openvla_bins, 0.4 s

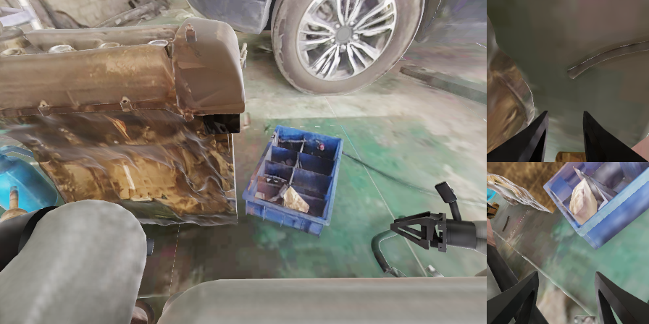R 375 154 583, -76 1 65, 65 -1 76, 49. L -358 251 683, -18 45 87, -1 89 -46, 30. Base. Camera 745, -2 -71 -71

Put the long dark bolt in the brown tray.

128 128 128 128 128 128 142 135 133 129 107 166 168 89 128 128 128
